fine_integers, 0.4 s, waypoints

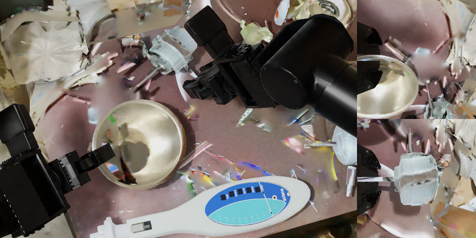R 538 -109 30, 45 23 -86, 44 -90 -1, 8. L 437 113 52, 36 -42 -84, 3 -89 46, 10. Camera 162 46 941, 32 -10 -94, -30 -96 0
53830,-10918,2986,-28429,-6521,-7742,809,43675,11346,5174,26337,1540,4787,975

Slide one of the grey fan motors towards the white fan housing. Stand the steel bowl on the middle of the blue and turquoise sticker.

52395,-13777,2900,-27169,-9558,-7289,0,40807,11854,10544,26282,1430,4928,0
